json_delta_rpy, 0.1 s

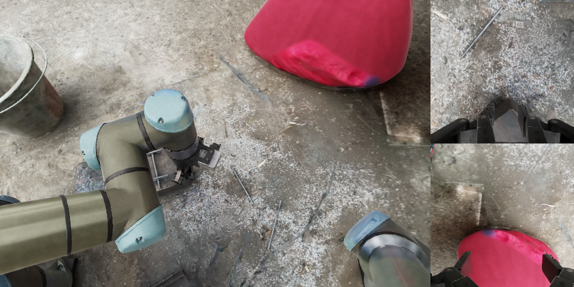R 378 -530 432, 48 1 -88, -4 100 0, 88. L 298 69 125, -1 -5 -100, -92 39 -1, 33. Camera 80 3 771, 42 0 -91, 0 -100 0

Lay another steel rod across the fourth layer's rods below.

{"left": {"position": {"x": 4.1, "y": -25.0, "z": -8.0}, "rotation": {"roll": -0.9, "pitch": -0.5, "yaw": -7.4}}}
